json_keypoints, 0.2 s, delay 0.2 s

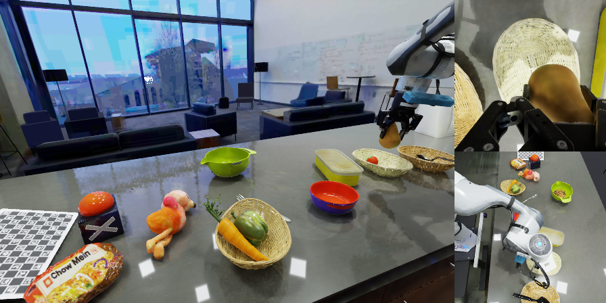R 537 -247 151, 10 10 -99, 45 88 14, 61. Camera 2 608 421, 88 -31 -35, -35 -93 -5
{"arm": {"points": [525.4, -259.7, 270.1, 519.0, -283.4, 145.8, 555.2, -211.6, 156.8]}}

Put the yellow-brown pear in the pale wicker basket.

{"arm": {"points": [530.3, -279.9, 201.4, 527.5, -269.8, 80.0, 547.8, -234.7, 89.7]}}
